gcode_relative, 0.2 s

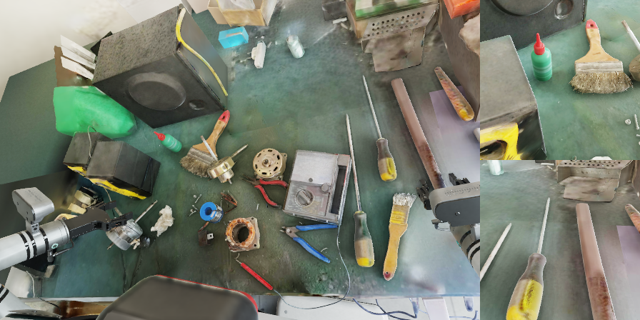R 363 -291 25, 72 19 -67, 26 -97 0, 48. L 235 419 147, 53 -21 -82, -37 -93 0, 64. Camera 145 -199 731, 32 43 -84, 15 -90 -40

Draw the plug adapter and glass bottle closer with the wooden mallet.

T1 G91 G1 X4.0 Y1.2 Z-3.8 A0.1 B-0.1 C0.1 S47.9
